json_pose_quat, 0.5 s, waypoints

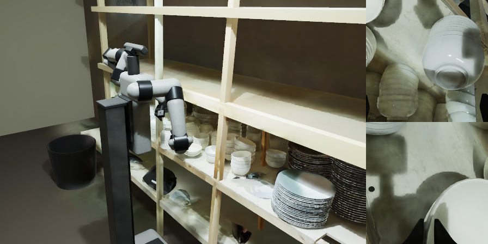R 338 72 57, 55 57 -61, 83 -37 41, 8. L 307 184 229, 30 2 -95, -65 74 -19, 88. Camera -761 -1414 906, 56 75 -34, 80 -60 0
{"right": {"position": [0.338, 0.072, 0.057], "rotation": [0.056, -0.703, -0.557, -0.439], "gripper": 0.008}, "left": {"position": [0.307, 0.184, 0.229], "rotation": [0.146, -0.360, 0.920, -0.046], "gripper": 0.088}}

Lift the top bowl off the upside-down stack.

{"right": {"position": [0.421, -0.018, 0.187], "rotation": [-0.071, -0.707, -0.468, -0.525], "gripper": 0.000}, "left": {"position": [0.331, 0.217, 0.190], "rotation": [0.231, -0.321, 0.918, 0.034]}}
